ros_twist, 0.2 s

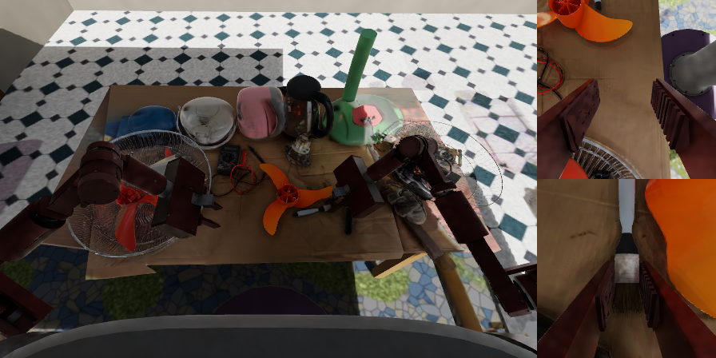R 461 -194 16, -11 48 -87, 98 22 0, 20. L 370 142 143, 0 -50 -87, -100 0 0, 42. Base. Head 0 58. Camera 103 1 754, 53 0 -85, 0 -100 0

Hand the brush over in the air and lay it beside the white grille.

right_twist: {linear: {x: 0.002, y: 0.000, z: 0.006}, angular: {x: 0.01, y: -0.01, z: -0.01}}
right_gripper: {position: 0.003}
left_twist: {linear: {x: 0.000, y: 0.000, z: 0.000}, angular: {x: 0.00, y: 0.00, z: 0.00}}
left_gripper: {position: 0.040}
cmd_vel: {linear: {x: 0.000, y: 0.000}, angular: {z: 0.00}}
head: {pan: 0.00, tilt: 0.00}
